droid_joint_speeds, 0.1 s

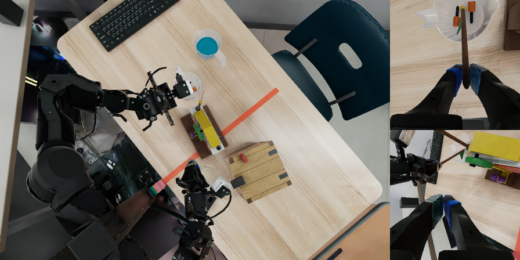R joints -15 28 -17 129 73 -20 -43, 223 -1 251, 49 74 -46, 16 -59 -79, 0. L joints -38 -55 61 106 -48 32 70, 292 205 157, 35 12 -93, -24 -95 -21, 7. Camera 251 21 1074, 4 5 -100, 78 -62 0

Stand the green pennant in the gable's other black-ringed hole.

[0.00, 0.00, 0.00, 0.00, 0.00, 0.00, 0.00, 1.00, -0.18, -0.07, -0.36, 0.27, -0.03, -0.06, 0.57, 1.00]
